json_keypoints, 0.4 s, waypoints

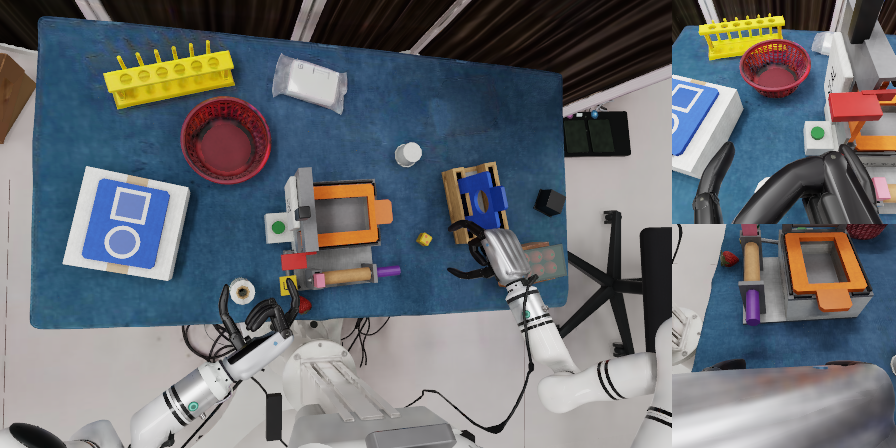R 354 -199 133, 3 71 -71, 100 0 5, 72, tips -15 84 133, -28 143 148, -26 72 85, -38 80 64, -56 81 57. L 291 197 213, 76 8 -64, 10 -99 0, 91, tips 31 76 130, 47 158 138, 41 79 83, 54 82 67, 68 86 54. Camera 348 258 949, 6 -25 -97, 0 -97 25
{"right": {"points": [350.2, -283.4, 218.4, 308.3, -198.7, 131.3, 400.2, -198.8, 135.6], "thumb": [-14.8, 84.0, 133.0], "index": [-28.0, 143.2, 148.0], "middle": [-25.9, 71.6, 85.4], "ring": [-37.6, 79.9, 64.4], "little": [-55.8, 81.0, 57.0]}, "left": {"points": [200.1, 187.7, 290.0, 297.1, 141.8, 212.6, 285.8, 252.6, 212.8], "thumb": [31.2, 76.5, 129.8], "index": [46.5, 157.7, 137.5], "middle": [40.5, 79.1, 83.0], "ring": [53.7, 81.6, 66.8], "little": [68.0, 85.5, 54.2]}}

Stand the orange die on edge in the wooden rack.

{"right": {"points": [439.9, -208.9, 154.6, 386.0, -111.0, 91.9, 475.7, -102.6, 92.5]}, "left": {"points": [200.1, 187.6, 290.1, 297.5, 138.5, 212.7, 285.4, 255.8, 212.9], "thumb": [31.1, 77.1, 129.5], "index": [46.6, 157.0, 137.7]}}
